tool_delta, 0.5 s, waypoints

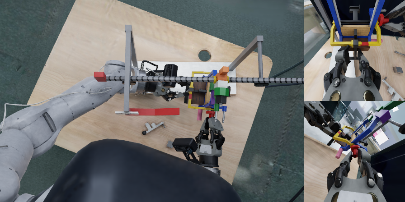R 184 929 89, 9 5 99, 70 -71 -3, 16. L 120 978 195, 97 22 -10, -11 4 -99, 21. Camera 1092, 0 99 16, 100 0 0

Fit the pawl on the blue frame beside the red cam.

R500500500499500500484 L532523455499509496506
